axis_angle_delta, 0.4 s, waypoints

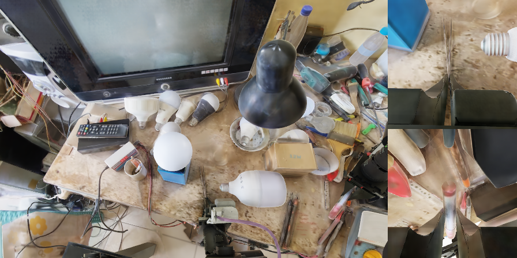R 317 -398 47, -16 -13 -98, -57 -80 20, 14. L 223 -11 15, 92 28 -29, 25 -96 -14, 3. Camera 145 10 628, 44 9 -89, 20 -98 0

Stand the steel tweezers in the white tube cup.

right position: 0.1 0.0 0.6; rotation: 0.04 0.12 -0.99 1.4; gripper: 0.0
left position: 0.3 -1.3 3.0; rotation: -0.83 -0.56 0.04 8.2; gripper: 0.0
